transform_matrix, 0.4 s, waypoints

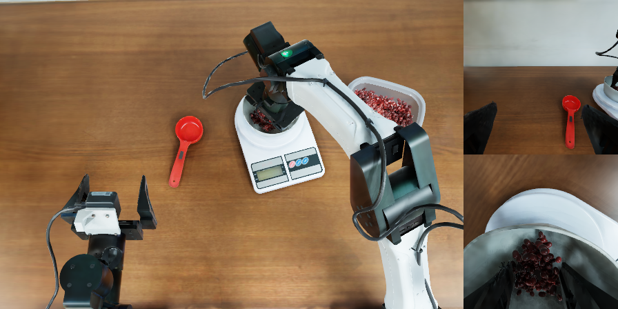R 426 -31 62, 14 8 -99, -71 -69 -15, 44. L 243 244 180, 99 0 -11, 0 -100 1, 95. Camera 31 35 904, 34 1 -94, -1 -100 -2
right matrix: 0.694 -0.707 0.138 0.426 -0.719 -0.690 0.077 -0.031 0.041 -0.153 -0.987 0.062; gripper: 0.044
left matrix: 0.106 -0.002 0.994 0.243 0.007 -1.000 -0.003 0.244 0.994 0.007 -0.106 0.180; gripper: 0.095

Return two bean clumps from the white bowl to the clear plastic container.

right matrix: 0.684 -0.705 0.185 0.430 -0.727 -0.680 0.097 -0.034 0.058 -0.201 -0.978 0.148; gripper: 0.043
left matrix: 0.105 -0.003 0.994 0.243 0.007 -1.000 -0.003 0.244 0.994 0.007 -0.105 0.180
